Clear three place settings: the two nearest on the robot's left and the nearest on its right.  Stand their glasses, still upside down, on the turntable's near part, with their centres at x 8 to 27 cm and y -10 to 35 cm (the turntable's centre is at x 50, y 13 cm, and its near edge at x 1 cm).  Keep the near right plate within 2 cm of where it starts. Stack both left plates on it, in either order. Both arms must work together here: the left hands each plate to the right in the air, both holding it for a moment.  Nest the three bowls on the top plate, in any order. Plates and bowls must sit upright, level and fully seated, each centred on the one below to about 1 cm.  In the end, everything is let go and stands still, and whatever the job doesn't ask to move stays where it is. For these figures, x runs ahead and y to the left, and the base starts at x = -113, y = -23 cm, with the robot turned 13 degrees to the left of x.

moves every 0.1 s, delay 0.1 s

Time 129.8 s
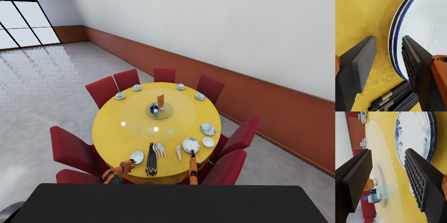C543 R553710351517534593494594467035e569647211 L435733337515586548525450583022e395652225 E500543

L500500500500500500483
L500500500500500500487
L500500500500500500489
L500501500500500500493
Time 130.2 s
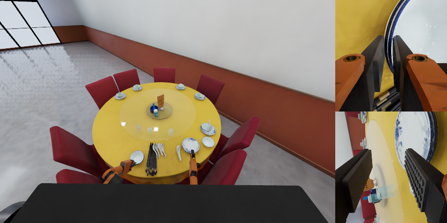C543 R553710351517534593494594467035e569647211 L435733338515586549525449583008e395652225 E500543

L500501500500500500495
L500500500500500500495
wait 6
L500494500
L500488500
L501475500
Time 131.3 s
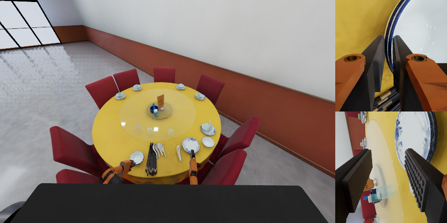C543 R553710351517534593494594467035e569647211 L435730336515587547524450583008e395652225 E500543

L501464501
L500461501
L500461500
L500471501
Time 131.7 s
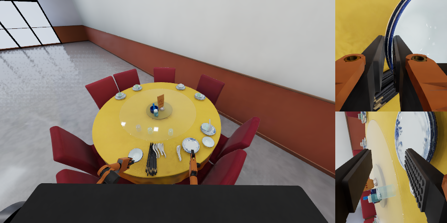C543 R553710351517534593494594467035e569647211 L435716336515587547525451583008e394652225 E500543

L501481501
L501491501
L500497501
hold
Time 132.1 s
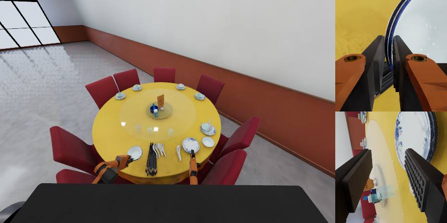C543 R553710351517534593494594467035e569647211 L435711337515587547525450583008e394652226 E500543

hold
B500500494
B500500489
B500500484
B500500482
B500500481
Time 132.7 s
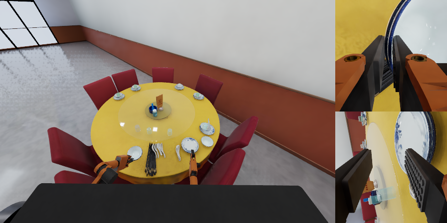C543 R555710351518534592494594467035e568647211 L436711338515587547526450583008e394652228 E500543

B500500481
B500500480
B500500480
B500500480
